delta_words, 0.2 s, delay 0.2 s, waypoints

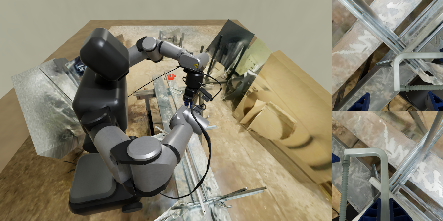R 113 658 485, 9 82 56, 76 30 -57, 8. L 132 613 572, -8 98 -21, -51 -22 -83, 59. Camera 831, 0 74 67, 100 0 0

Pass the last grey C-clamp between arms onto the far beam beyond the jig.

R right 18 down 1 near 22 cw 1 tipright 1 close 8 L down 1 away 1 tipaway 0 open 1
